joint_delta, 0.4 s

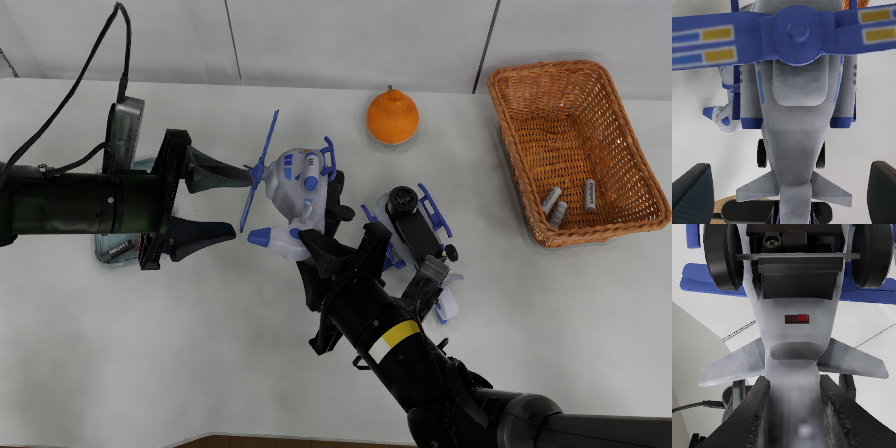R joints 61 102 -36 27 -53 109, 286 49 220, 76 64 -14, -42 31 -85, 16. L joints 2 90 -45 -78 58 17, 323 134 230, 31 -83 -47, 44 -31 84, 66. Camera 16 0 761, 48 4 -88, 7 -100 0

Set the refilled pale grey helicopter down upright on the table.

R500500499500500500484 L437550484442460534501
